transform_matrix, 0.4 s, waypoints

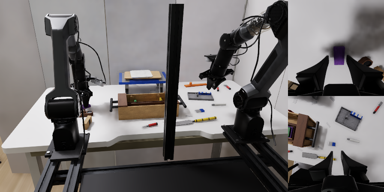R 229 -270 132, 32 8 -94, 26 -97 0, 22. L 353 317 25, 1 1 -100, -77 -64 -1, 51. Camera -617 126 475, 91 -10 -40, -11 -99 0
right matrix: 0.910 0.261 0.322 0.229 0.247 -0.965 0.084 -0.270 0.333 0.003 -0.943 0.132; gripper: 0.022
left matrix: 0.642 -0.766 0.007 0.353 -0.766 -0.642 0.008 0.317 -0.002 -0.010 -1.000 0.025; gripper: 0.051

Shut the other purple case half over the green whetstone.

right matrix: 0.910 0.261 0.322 0.229 0.248 -0.965 0.083 -0.270 0.333 0.004 -0.943 0.132
left matrix: 0.643 -0.766 -0.005 0.348 -0.766 -0.643 0.012 0.314 -0.012 -0.004 -1.000 0.016; gripper: 0.052
